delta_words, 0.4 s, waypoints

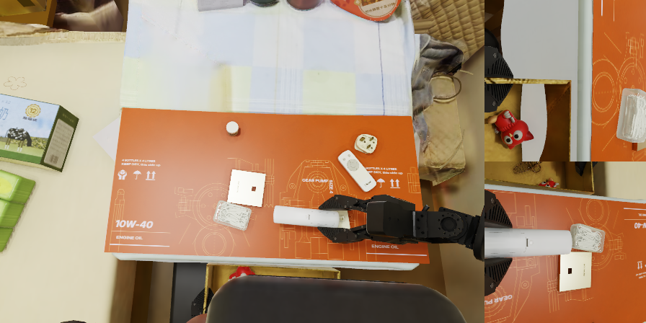R 179 680 40, -57 82 6, 11 0 99, 36. L -88 839 -139, 5 70 71, 100 -2 -5, 4. Camera 776, 0 97 24, 100 0 0

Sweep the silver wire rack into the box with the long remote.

R right 41 up 10 away 56 ccw 4 tipright 1 close 36 L tipaway 0 close 4
